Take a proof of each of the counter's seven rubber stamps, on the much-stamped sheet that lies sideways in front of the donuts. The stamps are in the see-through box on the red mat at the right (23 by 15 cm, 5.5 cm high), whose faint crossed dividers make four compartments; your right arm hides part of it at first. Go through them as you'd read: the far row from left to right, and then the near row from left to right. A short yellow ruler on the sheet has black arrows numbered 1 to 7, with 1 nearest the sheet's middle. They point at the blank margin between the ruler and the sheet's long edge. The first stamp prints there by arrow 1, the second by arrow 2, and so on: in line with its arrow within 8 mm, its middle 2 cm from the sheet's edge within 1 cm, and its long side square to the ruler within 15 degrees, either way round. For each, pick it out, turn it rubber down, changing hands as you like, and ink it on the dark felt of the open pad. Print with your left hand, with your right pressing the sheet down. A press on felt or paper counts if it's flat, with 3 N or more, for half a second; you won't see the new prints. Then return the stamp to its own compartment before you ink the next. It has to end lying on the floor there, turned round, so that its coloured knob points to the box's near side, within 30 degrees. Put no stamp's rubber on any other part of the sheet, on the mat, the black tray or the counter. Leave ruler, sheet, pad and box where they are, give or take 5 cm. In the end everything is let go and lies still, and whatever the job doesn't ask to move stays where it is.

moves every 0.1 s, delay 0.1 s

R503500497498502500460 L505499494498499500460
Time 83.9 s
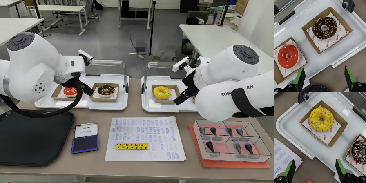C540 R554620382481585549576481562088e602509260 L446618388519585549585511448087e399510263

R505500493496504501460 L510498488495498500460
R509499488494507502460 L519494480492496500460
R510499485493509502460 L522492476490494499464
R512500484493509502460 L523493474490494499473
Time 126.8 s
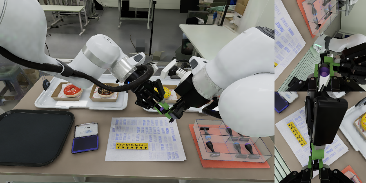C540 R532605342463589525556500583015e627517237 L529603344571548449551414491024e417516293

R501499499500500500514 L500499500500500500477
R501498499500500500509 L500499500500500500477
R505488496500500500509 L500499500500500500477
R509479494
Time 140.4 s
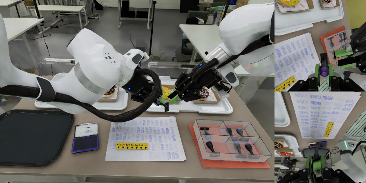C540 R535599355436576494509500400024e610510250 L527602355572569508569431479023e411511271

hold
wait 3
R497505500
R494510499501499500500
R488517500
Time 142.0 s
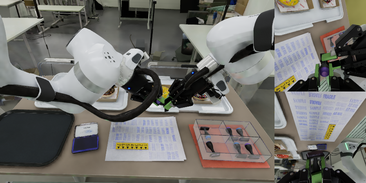C540 R530606354436576494510501400022e608510254 L527602354572569508569431478023e410511271

R499501501500500500479
R500500501500500500488
R500500501500500500491 L500500500500500499515
R500500500500500500491 L501500500500500499515
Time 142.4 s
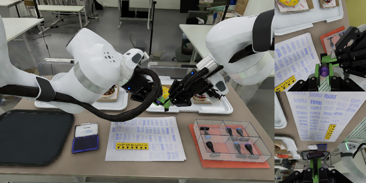C540 R530607354436576494510501400009e608510254 L527602355572569508569431478023e410511271

R500500500500500500491 L498498500500500499515
L495496499500500500508
L486488497
R500499500 L479482496
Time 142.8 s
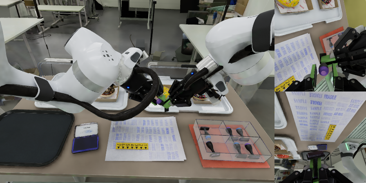C540 R530607355436576494510501400009e608510255 L526600355573568508568430478037e409510269

R506501500501496498491 L482485495499504499500
R511503499502492496491 L490494495497508498500
R519506499502487494491 L498502496496514496500
R523508500503484492491 L501502497496517494500
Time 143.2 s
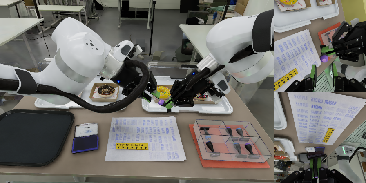C540 R533608354439579491518503402009e608510255 L520595352574567501565428474037e406510265

R527509500503483491491 L503502496495518493500
R526508499504484491491 L504503496496518493500
R526508499504484491491 L503502496496518494500
R526509499504483491491 L502502496496518494500
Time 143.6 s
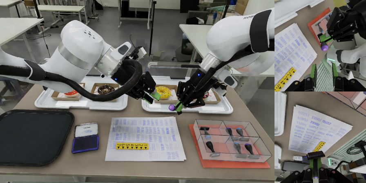C540 R543611354453587483542505409009e607509258 L521596350577559477550421464037e408511275

R526509500503483491491 L502502497496518494500
R526509500503483491491 L502502497496516494500
R526508499504483491491 L501502498497511497500
R526507499504484491491 L501500499498506498500
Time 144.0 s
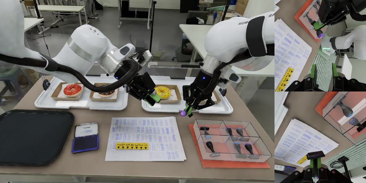C540 R554615353470593478564503424009e606509260 L522597349574551456534415459037e412513286

R527508499504484491491 L501499499
R526508499504483491491
R526509499504483491491
R526509499504484491491
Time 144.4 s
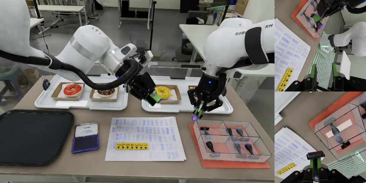C540 R565619353488597479582498442009e606509260 L522597348572550452532415459037e413514289

R527508499505484491491
R526508499505483491491
R526508498505483491491
R526509499504484491491
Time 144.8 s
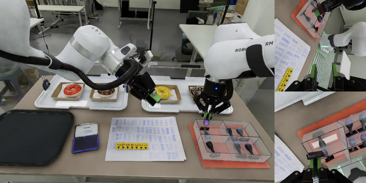C540 R576622352505599484593489464009e606509258 L522597348573550452531415459037e413514289

R516505499503491495491
R513504500503492495491
R515504500503490495491
R517506499503490494491
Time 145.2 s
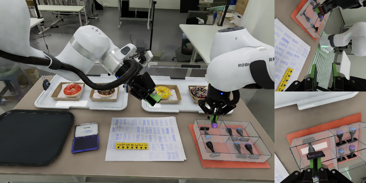C540 R583624352517598490596482479009e607510256 L522597348573550452531414459037e413514289

R510504499502494497491
R507502500502495497491
R507502500501495497491
R509503499502495497491
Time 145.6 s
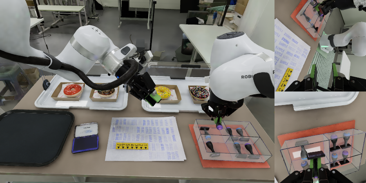C540 R587626352523597494597477488009e607510254 L522597348573550452531414459037e413514289

R508502500502495498491
R508502499502495498491
R506502499501497498491
R505501500501498498491
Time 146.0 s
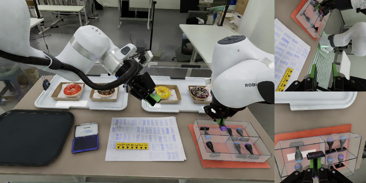C540 R590627352526597497596474495009e607510252 L522597348573550452531414459037e413514289

R504501500501497498491
R503501500
hold
hold
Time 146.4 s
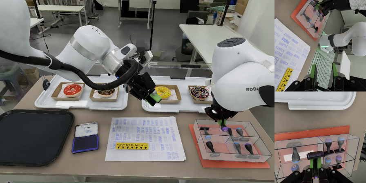C540 R592628352528596499596472497009e607510252 L522597348573550452531414459037e413514289

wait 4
R500505501
R500509502499499501491
R500521502
R500529502
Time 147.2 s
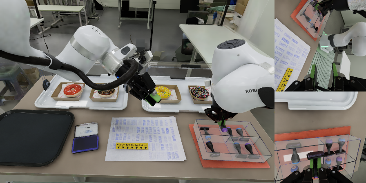C540 R592630352528596499596472498009e607510253 L522597348573550452531414459037e413514289

R499531502
R499526502
R500515502
R500510501
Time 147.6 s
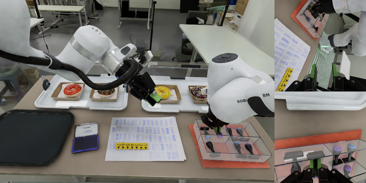C540 R592641352527596498596473499009e604509260 L522597348573550452531414459037e413514289

R500504501
R500503501
hold
hold
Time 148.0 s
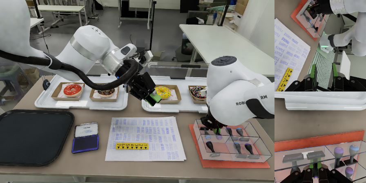C540 R592642353527596499596473498009e604509262 L522597348573550452531414459037e413514289

R499499500500500500515
R498498500500500500515
R494483501500500500515
R491468501499500500506
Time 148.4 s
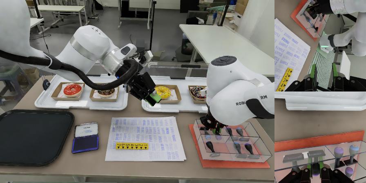C540 R591642353527596499596473499021e604509261 L522597348573550452531414459037e413514289

R490462499
R493469498499500501500
R506487496500500507500
R517496495500499512500
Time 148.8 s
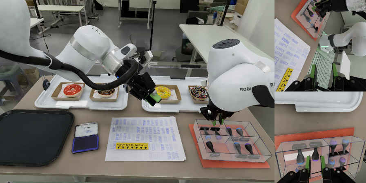C540 R589629353526597499597474499024e607510253 L522597348573550452531414459037e413514289

R529501493500498517500
R527501494500498517500
R518501496500499513500
R514501497500499510500
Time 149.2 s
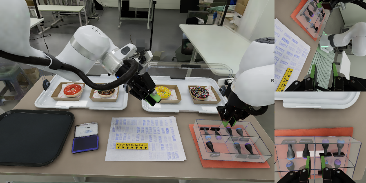C540 R599628351505600500600495500024e613512245 L522597348573550452531414459037e413514289

R511501497500499509500
R513500497500499509500
R510500497500499507500
R506501497499499506500
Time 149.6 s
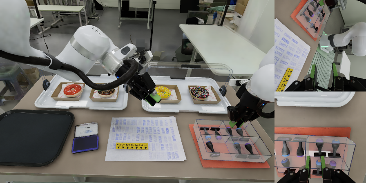C540 R605629350493600500600507501024e616513242 L522597348573550452531414459037e413514289

R504500498500499504500
R504499499500499504500
R504499499500500504500
R506500498499500505500
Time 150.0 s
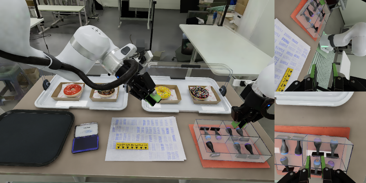C540 R607629349488599500599512502024e618513241 L522597348573550452531414459037e413514289

R507499498500499505500
R504499499500499503500
hold
R498500499
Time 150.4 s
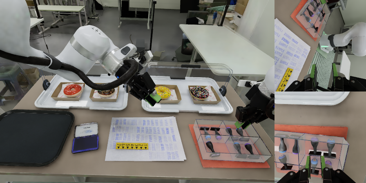C540 R610629349483599500599517503024e619514240 L522597348573550452531414459037e413514289

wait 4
R498505500
R497509499
R495522500
R495531501
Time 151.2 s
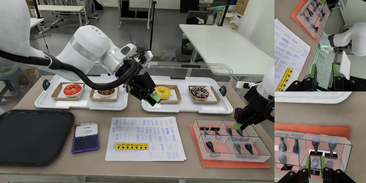C540 R608631348483599500598517503024e619513242 L522597348573550452531414459037e413514289

R495531501
R496523502
R498512502
R499508501
